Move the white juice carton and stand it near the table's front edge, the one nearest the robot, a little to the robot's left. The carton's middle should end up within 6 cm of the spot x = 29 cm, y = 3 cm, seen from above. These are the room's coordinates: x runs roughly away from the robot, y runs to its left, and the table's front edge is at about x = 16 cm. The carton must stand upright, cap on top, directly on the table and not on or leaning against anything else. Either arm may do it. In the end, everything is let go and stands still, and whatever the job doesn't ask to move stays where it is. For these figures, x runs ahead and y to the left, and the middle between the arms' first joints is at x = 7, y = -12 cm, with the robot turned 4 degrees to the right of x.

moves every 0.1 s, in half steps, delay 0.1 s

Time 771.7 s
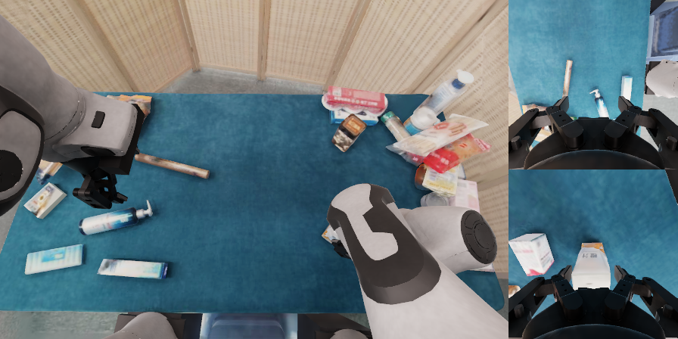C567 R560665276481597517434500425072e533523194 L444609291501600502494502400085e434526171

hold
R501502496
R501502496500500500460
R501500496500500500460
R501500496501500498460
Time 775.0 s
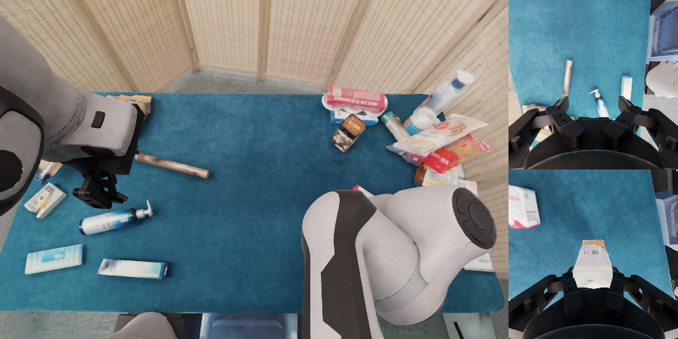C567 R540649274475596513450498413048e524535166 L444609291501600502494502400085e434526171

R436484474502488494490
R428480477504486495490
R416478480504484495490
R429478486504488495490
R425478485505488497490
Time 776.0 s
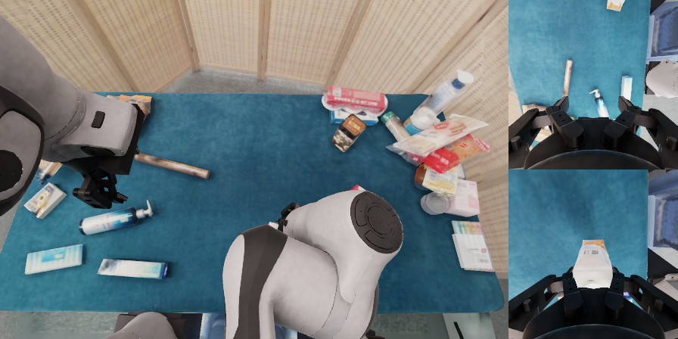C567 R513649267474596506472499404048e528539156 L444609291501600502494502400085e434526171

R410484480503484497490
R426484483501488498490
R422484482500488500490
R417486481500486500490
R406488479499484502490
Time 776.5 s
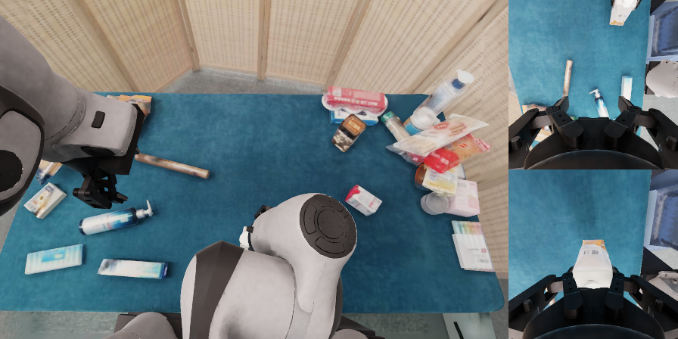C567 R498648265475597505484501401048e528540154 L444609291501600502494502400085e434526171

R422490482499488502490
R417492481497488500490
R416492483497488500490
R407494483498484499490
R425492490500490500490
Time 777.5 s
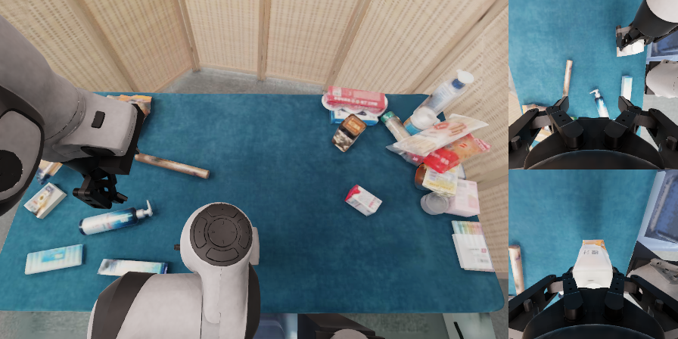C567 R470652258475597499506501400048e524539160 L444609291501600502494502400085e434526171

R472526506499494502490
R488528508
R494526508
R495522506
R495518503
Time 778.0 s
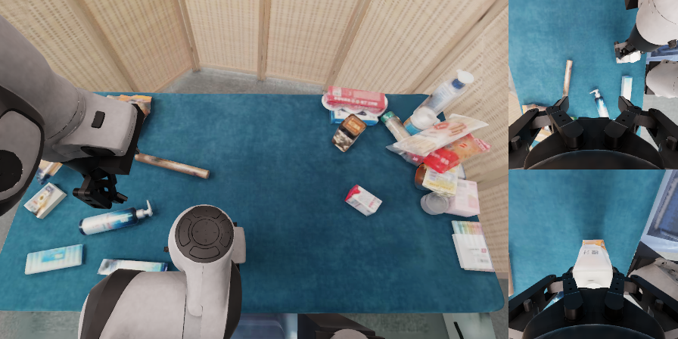C567 R465657258474596498509500400048e520538164 L444609291501600502494502400085e434526171

R495516503501498498490
R496514505
R496514505
R498510506
R499506507
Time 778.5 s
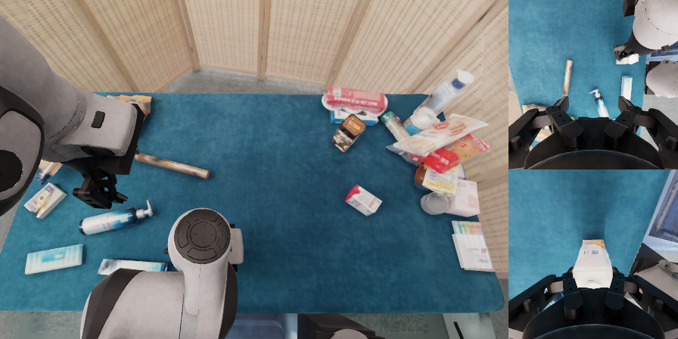C567 R464661257474597497511500401048e518539166 L444609291501600502494502400085e434526171

R502502507
R502498507
R502498507
R502498507
R503498505
R503498505
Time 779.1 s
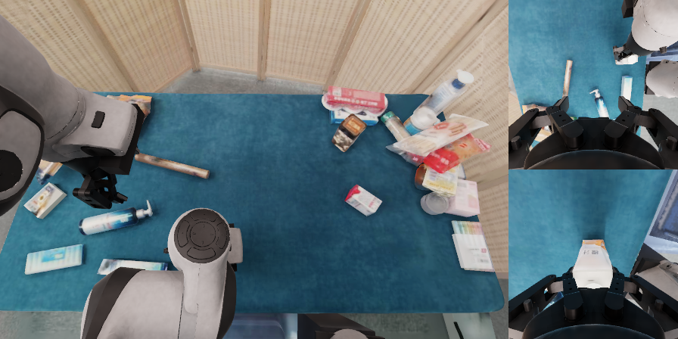C567 R464661258474597498510500401048e517539167 L444609291501600502494502400085e434526171

R503498503
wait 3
R502504501
R502510501
R502516501
R502520501
R500520500
R499520502
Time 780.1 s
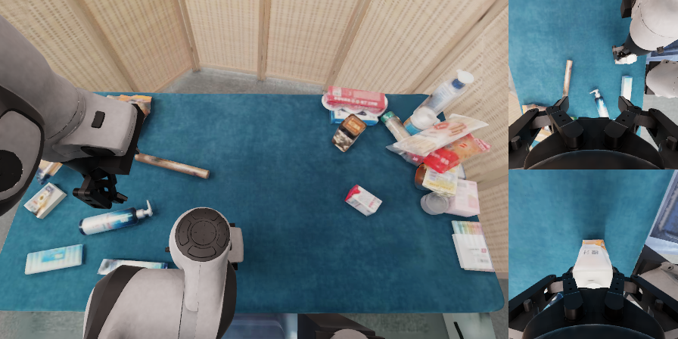C567 R464663258475597498510500401048e516539167 L444609291501600502494502400085e434526171

R497518500
R497518500
R497518500
R499520502
R500500500
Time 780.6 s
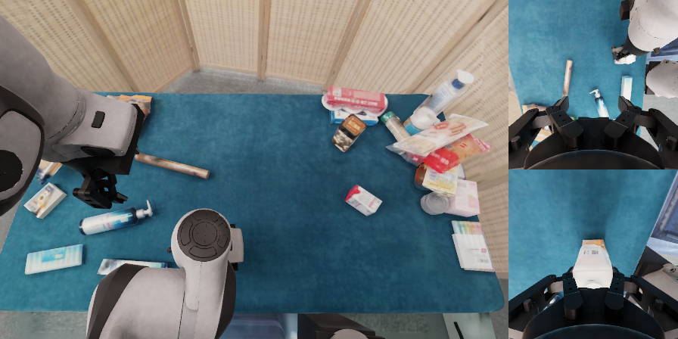C567 R464665258475597497510500401048e515540168 L444609291501600502494502400085e434526171

hold
hold
hold
R500500500500500500537
R500500500500500500537
R500500500500500500537
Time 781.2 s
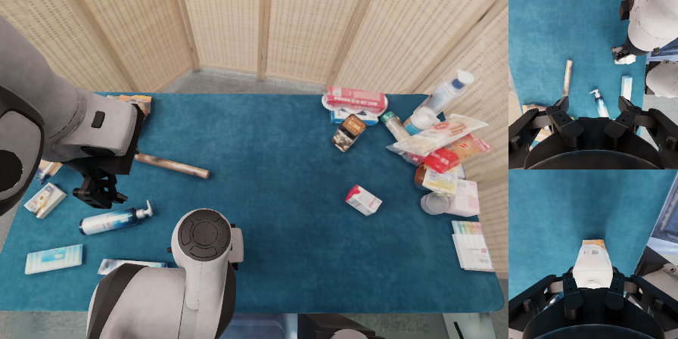C567 R464665258474597497510500401055e515540168 L444609291501600502494502400085e434526171

R501500498500500500530
R504502498500500500518
R505504497498500499506
R505504497
R505504497
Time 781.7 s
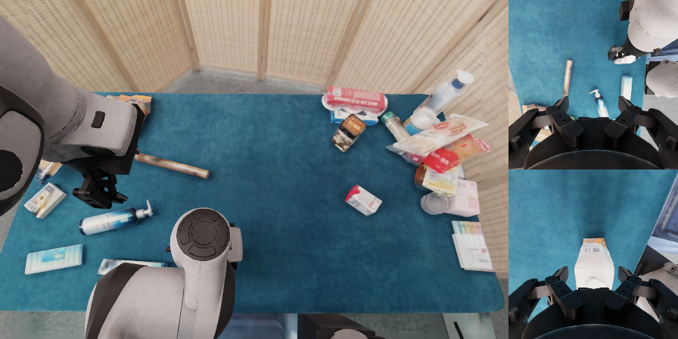C567 R463664258474597497510500401085e515540168 L444609291501600502494502400085e434526171

R505504497
R505504497
R505504497
R507504498
R506504499
R507488501
R509472502
R516446503
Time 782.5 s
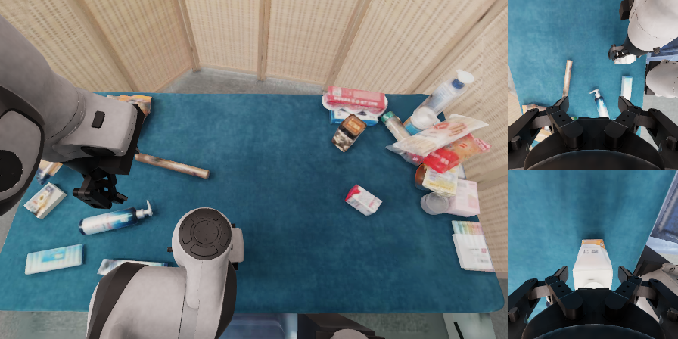C567 R464664258474596497510499401085e516540168 L444609291501600502494502400085e434526171

R523428501
R528412497
R531402494
R531406494
R531414497502502494500
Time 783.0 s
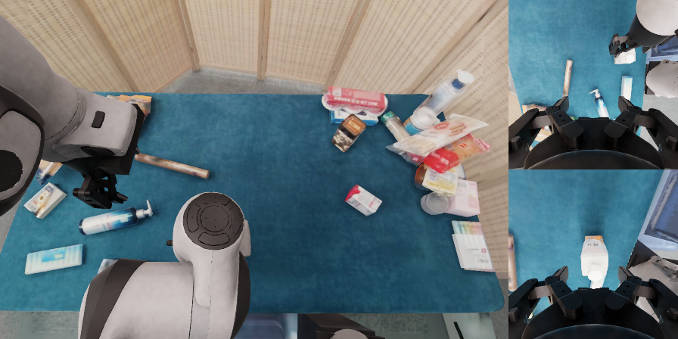C567 R467648259471596495512498401085e524537163 L444609291501600502494502400085e434526171

R527444499505502491500
R524472499505504491500
R521492499506504489500
R521502499505504488500
R518502500503502490500
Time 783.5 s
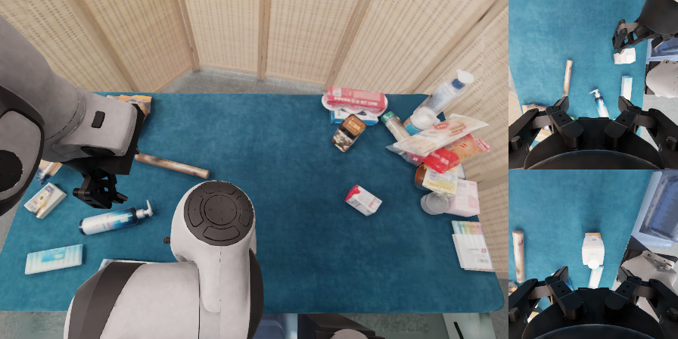C567 R469641259471596496511499401085e528537159 L444609291501600502494502400085e434526171

R516500500502502491500
R511500499502502494500
R507500501
R506498499
R503498500
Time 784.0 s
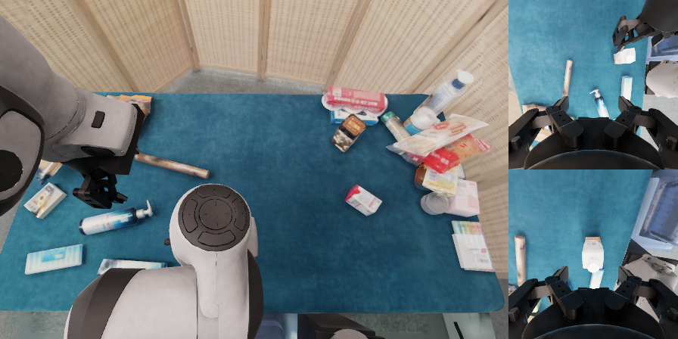C567 R470641259474597497510500401085e528537158 L444609291501600502494502400085e434526171

hold
hold
hold
hold
hold
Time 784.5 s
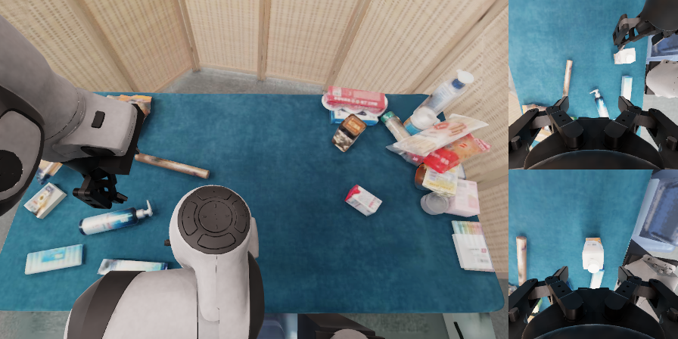C567 R471641259475597497510500401085e529538157 L444609291501600502494502400085e434526171

hold
hold
hold
hold
hold
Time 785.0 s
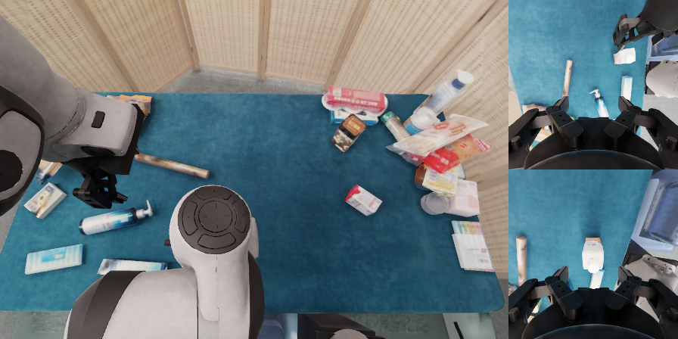C567 R471641259475597497510500401085e529538157 L444609291501600502494502400085e434526171

hold
hold
hold
hold
hold
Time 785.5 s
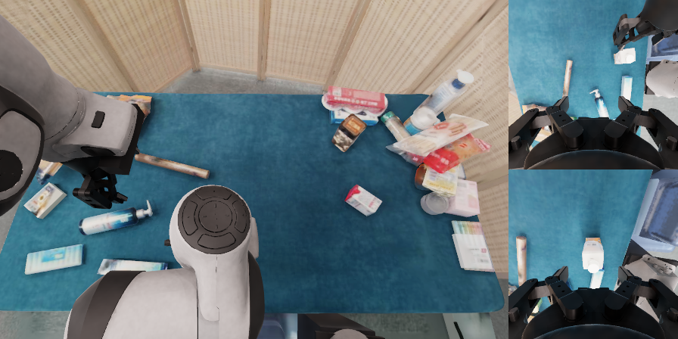C567 R471641259475597497510500401085e529538157 L444609291501600502494502400085e434526171

done
